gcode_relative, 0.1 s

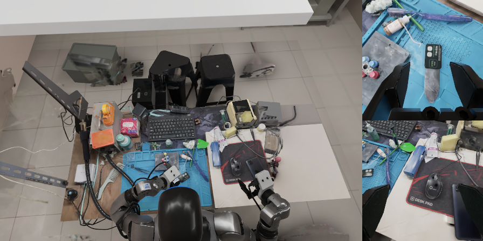R 161 -278 208, 74 32 -59, 36 -93 -5, 82. L 207 22 83, 34 -56 -75, -85 -53 1, 49. Camera 34 -2 1045, 44 -2 -90, -7 -100 -2

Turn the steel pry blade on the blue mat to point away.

T2 G91 G1 X0.0 Y-4.1 Z-12.4 A0.4 B0.6 C-0.7 S47.6
